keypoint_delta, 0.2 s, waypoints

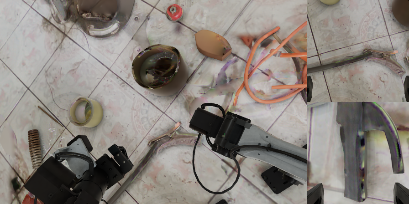R -42 790 39, -7 100 4, 42 0 91, 73. L -329 558 -34, -25 90 37, 82 -1 57, 98. Camera 868, -34 92 19, 94 34 0

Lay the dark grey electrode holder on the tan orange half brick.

R513521489502499507494499494
